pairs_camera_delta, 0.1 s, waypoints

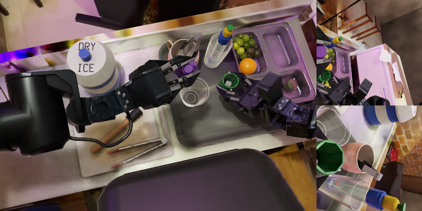R 192 -62 730, -63 -48 61, 67 -74 10, 42. L 63 -76 532, 81 -41 42, 41 91 10, 22. Camera 821, 0 -22 -98

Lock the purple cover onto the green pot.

R: position x=-10 y=+15 z=-22 rotation rx=+3.0 ry=-0.5 rz=-2.0 grip=-18 | L: position x=+0 y=+0 z=+0 rotation rx=+0.0 ry=-0.2 rz=-0.2 grip=-16
